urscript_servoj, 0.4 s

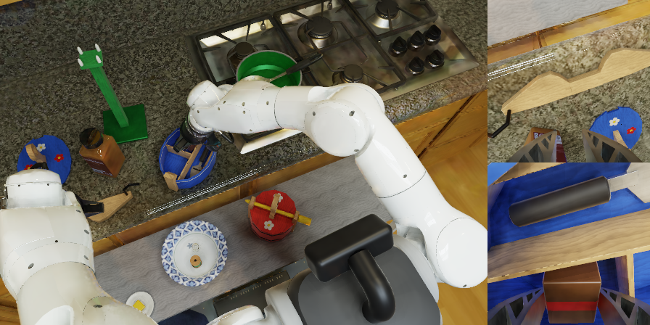R joints 28 -104 -59 -61 -11 -35 11, 579 103 39, 36 19 -91, -46 89 1, 33. L joints -86 -66 111 -106 61 -34 23, 428 419 172, 37 9 -93, 26 95 19, 20. Camera 1 194 977, 42 -20 -89, -43 -90 0
servoj([0.4915, -1.8068, -1.0376, -1.0620, -0.1982, -0.6168, 0.1951]) # right
rq_move(154) # right
servoj([-1.5032, -1.1491, 1.9425, -1.8493, 1.0666, -0.5856, 0.4084]) # left
rq_move(196) # left

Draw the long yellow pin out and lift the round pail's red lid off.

servoj([0.4845, -1.7976, -1.0128, -1.0690, -0.2145, -0.6099, 0.2255]) # right
rq_move(108) # right
